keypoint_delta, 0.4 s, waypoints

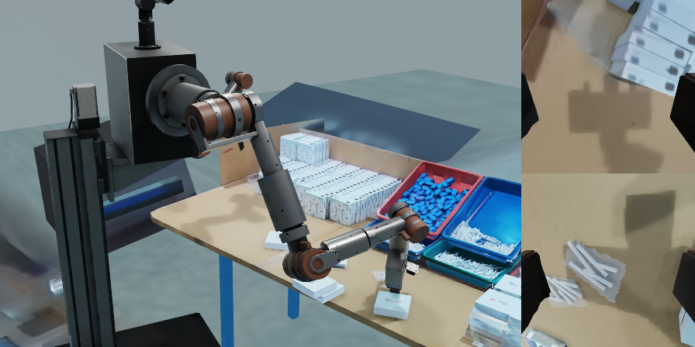R 382 867 1505, 14 91 40, -29 42 -86, 71. L -39 718 2282, 23 96 13, 89 -16 -42, 72. Base. Camera 910, 0 34 94, 100 0 0

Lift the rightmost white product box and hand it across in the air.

R492500454528497494501502497 L500500500499500500499500500 B500500500
